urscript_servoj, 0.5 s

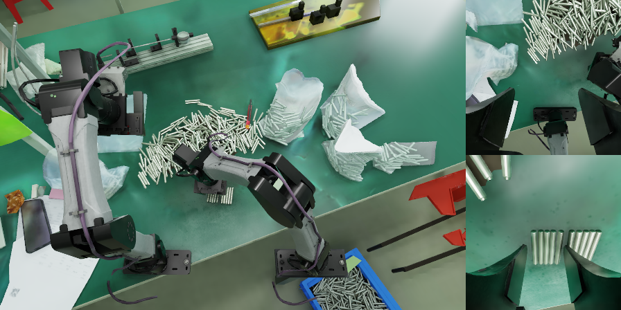R joints 55 116 79 -47 13 59, 224 73 16, 24 -4 -97, -9 -100 2, 49. L joints 11 86 110 -86 6 10, 280 274 310, 48 -1 -88, -1 -100 1, 87. Camera -105 -15 913, 46 2 -89, 1 -100 -2
servoj([0.9550, 2.0190, 1.3801, -0.8207, 0.2268, 1.0347]) # right
rq_move(110) # right
servoj([0.1982, 1.4926, 1.9135, -1.5032, 0.1059, 0.1810]) # left
rq_move(0) # left

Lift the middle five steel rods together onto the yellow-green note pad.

servoj([0.9527, 2.0346, 1.3824, -0.8256, 0.2210, 1.0324]) # right
rq_move(153) # right
